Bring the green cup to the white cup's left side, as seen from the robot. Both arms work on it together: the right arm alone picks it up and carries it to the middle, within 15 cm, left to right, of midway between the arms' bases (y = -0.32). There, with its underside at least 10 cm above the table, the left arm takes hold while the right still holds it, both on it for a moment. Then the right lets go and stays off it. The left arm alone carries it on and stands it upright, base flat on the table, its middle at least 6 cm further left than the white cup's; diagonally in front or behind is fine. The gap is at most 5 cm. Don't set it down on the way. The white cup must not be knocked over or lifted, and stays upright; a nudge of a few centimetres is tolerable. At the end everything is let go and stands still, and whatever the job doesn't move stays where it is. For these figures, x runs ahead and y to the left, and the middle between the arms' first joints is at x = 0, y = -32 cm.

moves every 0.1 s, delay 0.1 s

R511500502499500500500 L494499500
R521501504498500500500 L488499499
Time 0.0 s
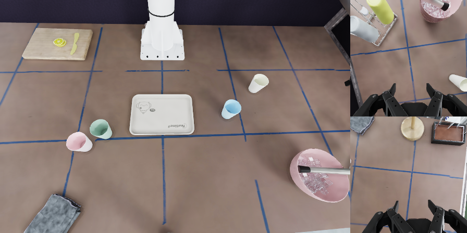C565 R296630318499600500401499483088 L698630345500600509401499511088

R543502507495501499500 L476498499500501501500
R561503510493501499500 L466497498
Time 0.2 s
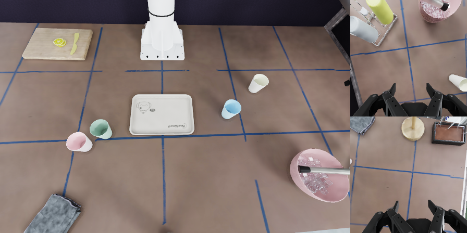C565 R298630319499600499401499483088 L697629345500600509401499511088

R581504514489501499500 L453496497500503501500
R595504516487502498500 L443495497500504502500
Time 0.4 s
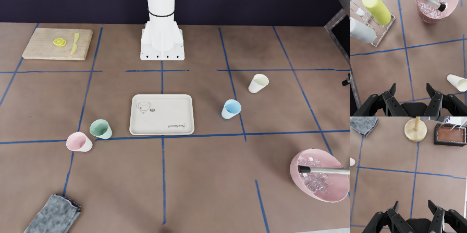C565 R307631320499600496401499484088 L692629345500600509401499512088

R604504518484502498500 L434494497499505502490
R609504519482502497500 L428494496499506502490
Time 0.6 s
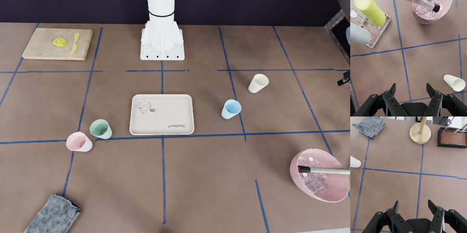C565 R315631321499600491401498485088 L686629345499600509401498513088

R612503520480503497500 L424494496499506503484
R613503520478503496500 L422493496499507503484
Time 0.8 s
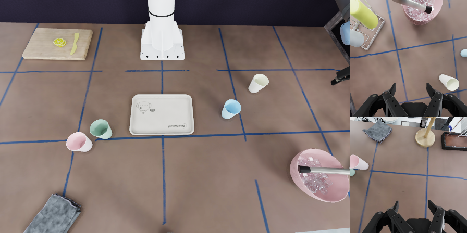C565 R328632323500599484401497486088 L678628344499600508401497515085

R614503520477503496500 L420493496499507503483
R615502520477503496500 L419493496499507503488
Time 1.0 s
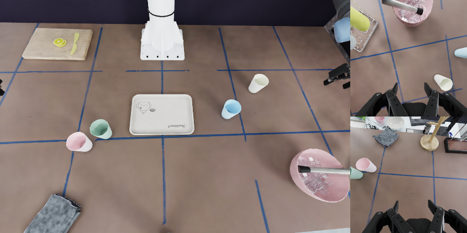C565 R342633326500597476401497487088 L669627344498600508402496518077

R615502520476503496500 L419493496499508503485
R615501520476503496500 L419493495499508504487
